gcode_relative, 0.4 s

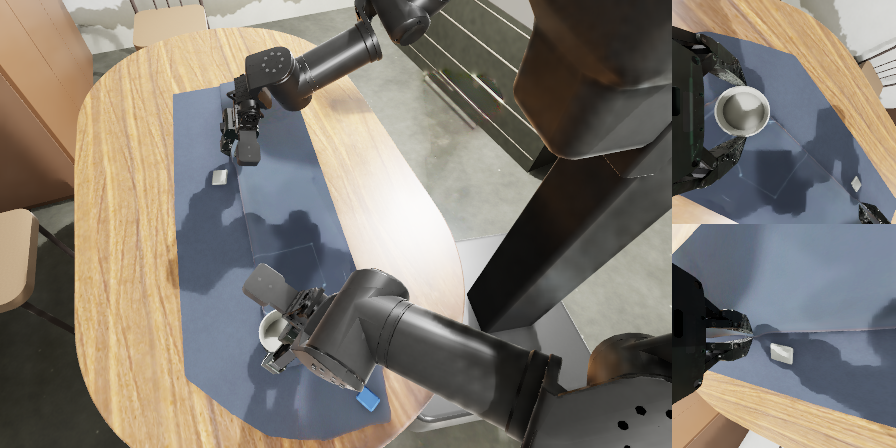R 533 -382 28, 32 -32 -89, 95 10 31, 9. L 445 137 28, 35 -29 -89, -63 -78 1, 87. Camera 390 397 749, -10 -57 -82, -99 17 1

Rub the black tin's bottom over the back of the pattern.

T1 G91 G1 X0.0 Y0.0 Z0.0 A0.0 B0.0 C0.0 S0.0
T2 G91 G1 X-3.2 Y25.4 Z-0.3 A0.0 B0.0 C0.0 S46.5
